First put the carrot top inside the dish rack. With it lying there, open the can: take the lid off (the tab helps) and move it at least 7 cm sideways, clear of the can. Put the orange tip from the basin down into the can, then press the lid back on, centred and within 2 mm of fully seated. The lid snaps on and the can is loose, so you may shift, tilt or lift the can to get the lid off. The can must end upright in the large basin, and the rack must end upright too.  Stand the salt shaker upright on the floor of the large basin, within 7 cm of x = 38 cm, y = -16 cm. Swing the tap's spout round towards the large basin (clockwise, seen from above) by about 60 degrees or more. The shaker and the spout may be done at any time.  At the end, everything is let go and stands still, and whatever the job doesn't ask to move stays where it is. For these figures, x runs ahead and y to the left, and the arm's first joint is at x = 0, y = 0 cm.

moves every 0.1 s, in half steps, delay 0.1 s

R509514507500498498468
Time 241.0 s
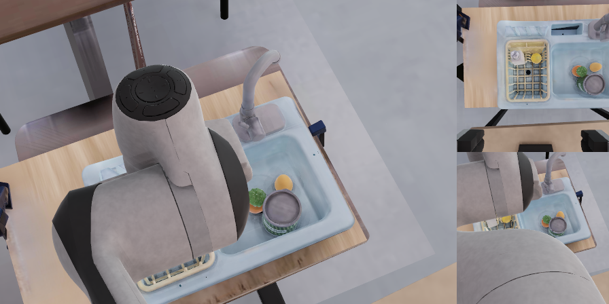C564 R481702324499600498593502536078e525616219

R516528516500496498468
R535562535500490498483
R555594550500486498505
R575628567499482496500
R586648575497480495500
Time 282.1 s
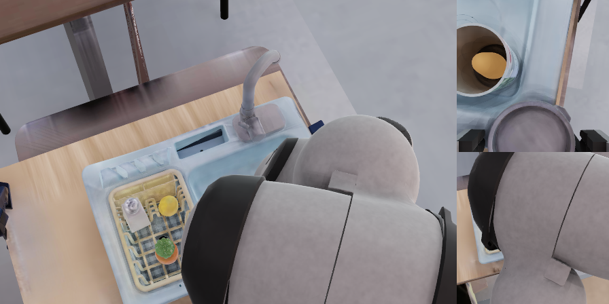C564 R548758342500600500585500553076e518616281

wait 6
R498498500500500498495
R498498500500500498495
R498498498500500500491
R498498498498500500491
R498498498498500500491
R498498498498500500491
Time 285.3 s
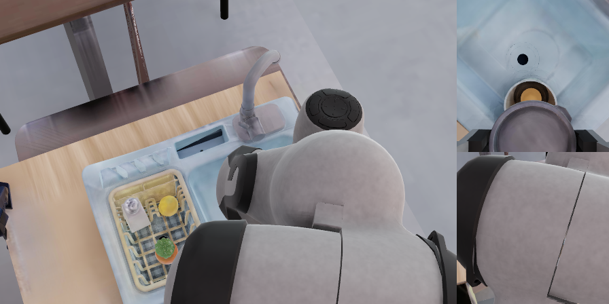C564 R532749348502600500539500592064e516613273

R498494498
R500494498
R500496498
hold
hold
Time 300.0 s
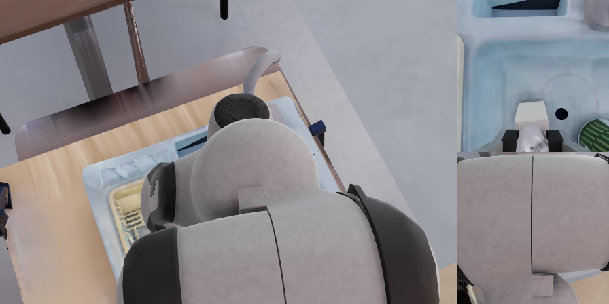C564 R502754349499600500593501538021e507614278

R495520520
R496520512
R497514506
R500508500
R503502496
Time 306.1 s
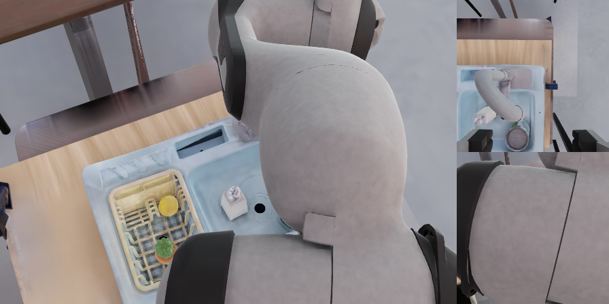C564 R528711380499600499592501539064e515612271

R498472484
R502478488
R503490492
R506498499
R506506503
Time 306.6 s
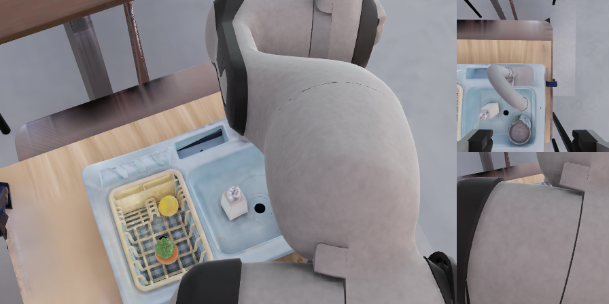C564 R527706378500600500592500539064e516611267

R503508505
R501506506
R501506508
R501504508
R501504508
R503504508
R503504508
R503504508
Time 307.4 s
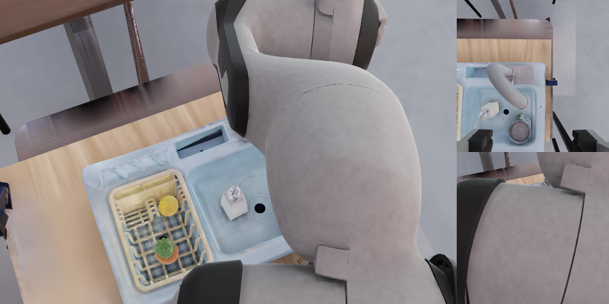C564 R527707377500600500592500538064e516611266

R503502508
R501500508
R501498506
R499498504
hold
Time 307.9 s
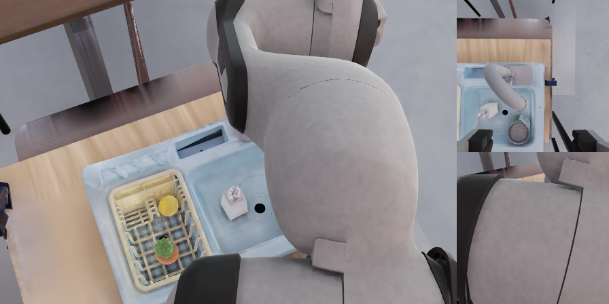C564 R527707378500600500592500538064e515611267

hold
hold
hold
hold
hold
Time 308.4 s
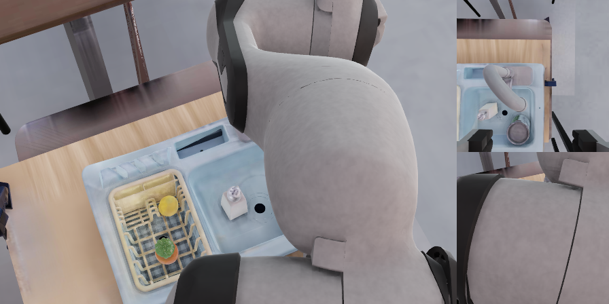C564 R528707378500600500592500538064e515611268

hold
hold
hold
hold
hold
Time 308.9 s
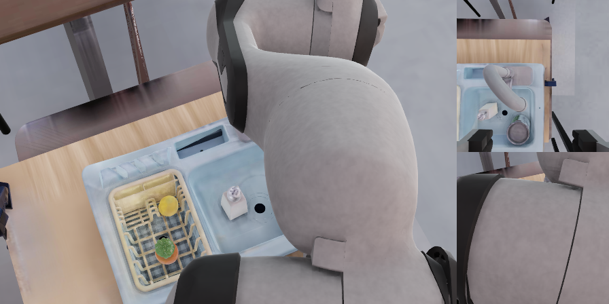C564 R528707378500600500592500538064e515611268

hold
hold
hold
hold
hold
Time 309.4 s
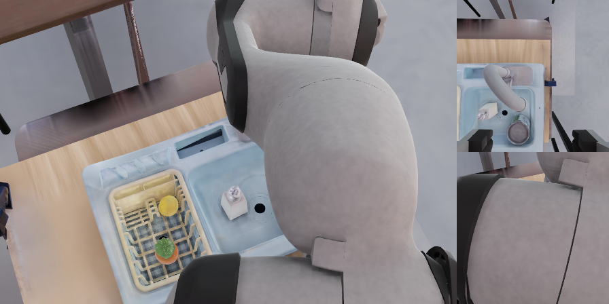C564 R528707378500600500592500538064e515611268

done
